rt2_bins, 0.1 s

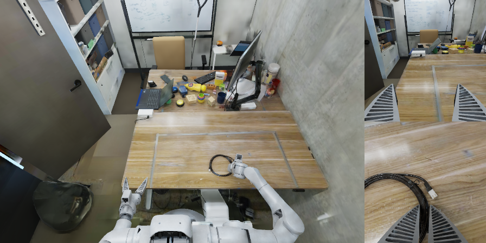R 494 -407 18, 44 -13 -89, -30 -95 0, 16. L 347 260 205, 94 -1 -34, -1 -100 -1, 119. Camera -54 -51 1276, 62 2 -78, -1 -100 -3

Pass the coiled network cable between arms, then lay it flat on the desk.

0 128 130 134 128 128 128 254 133 125 127 128 130 126 2
